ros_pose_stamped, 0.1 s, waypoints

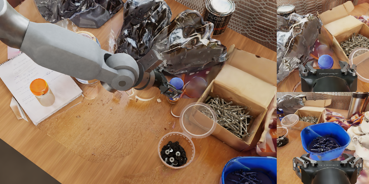R 292 -353 138, 77 19 -60, 24 -97 0, 102. L 592 73 125, 59 -34 -73, -50 -86 0, 80. Camera 122 -78 953, 39 26 -88, 55 -84 0
right_pose: {position: {x: 0.2922, y: -0.3526, z: 0.1383}, orientation: {x: -0.890, y: -0.105, z: -0.441, w: 0.054}}
right_gripper: {position: 0.1018}
left_pose: {position: {x: 0.5923, y: 0.0727, z: 0.1251}, orientation: {x: 0.898, y: -0.242, z: 0.354, w: 0.096}}
left_gripper: {position: 0.0803}

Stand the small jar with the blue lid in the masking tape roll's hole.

left_pose: {position: {x: 0.6033, y: 0.0691, z: 0.0977}, orientation: {x: 0.899, y: -0.240, z: 0.353, w: 0.095}}
left_gripper: {position: 0.0765}
